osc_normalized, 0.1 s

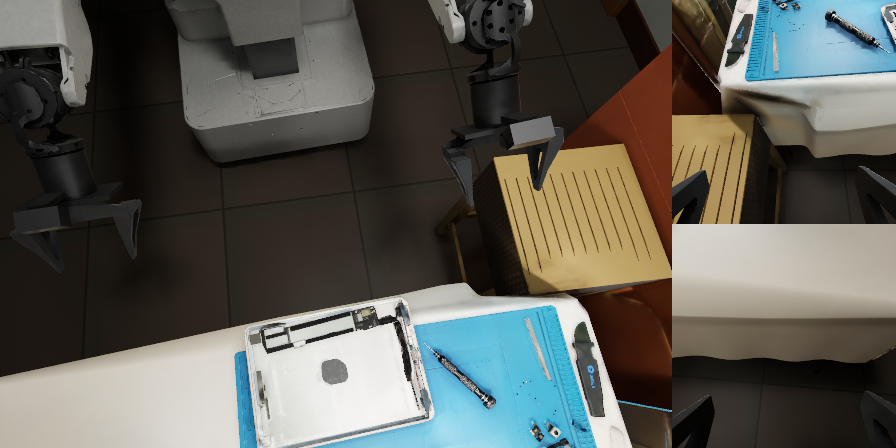R 586 -273 69, 76 -5 -65, 4 -99 12, 89. L 606 288 100, 80 7 -59, -2 -99 -14, 89. Base. Camera 764 28 591, -30 6 -95, 19 98 0

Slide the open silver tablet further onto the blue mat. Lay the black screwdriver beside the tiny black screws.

[0.000, 0.000, 0.000, 0.000, 0.000, 0.000, -0.98, 0.000, 0.000, 0.000, 0.000, 0.000, 0.000, -0.97, 0.026, -0.015, 0.000]
